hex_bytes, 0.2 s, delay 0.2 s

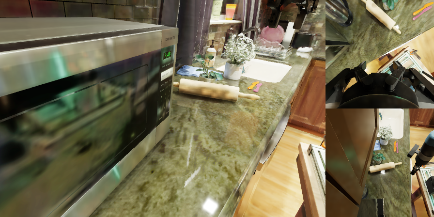R 322 26 561, -2 100 2, 92 1 39, 85. Camera 350, 3 46 89, 100 -7 0

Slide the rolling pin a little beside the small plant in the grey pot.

8C58188BC8517FC765000
